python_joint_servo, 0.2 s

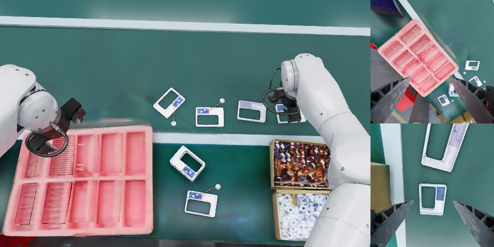R joints -14 -58 -17 -45 4 7 66, 521 -319 43, 1 -13 -99, 99 14 -1, 82. L joints -77 -51 91 -115 146 17 56, 329 300 284, 0 0 -100, 80 -60 0, 82. Camera 100 6 1084, 32 1 -95, 3 -100 0
right.servo_j([-0.240, -1.009, -0.290, -0.781, 0.073, 0.119, 1.155])
right.gripper.move(0.082)
left.servo_j([-1.335, -0.897, 1.586, -2.002, 2.555, 0.301, 0.976])
left.gripper.move(0.082)

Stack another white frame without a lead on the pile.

right.servo_j([-0.253, -0.978, -0.276, -0.751, 0.078, 0.094, 1.143])
left.gripper.move(0.083)
